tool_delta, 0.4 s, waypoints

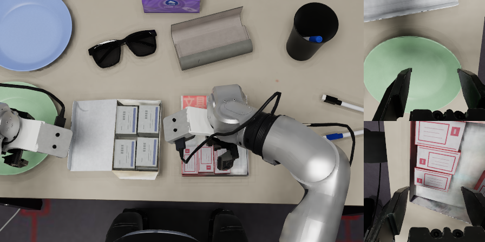R 74 858 156, 3 97 -25, -12 25 96, 65. L -278 826 160, 0 100 -1, -19 -1 -98, 57. Camera 905, 0 97 24, 100 0 0

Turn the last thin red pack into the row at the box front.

R496521495490486448501 L500500500500500500499
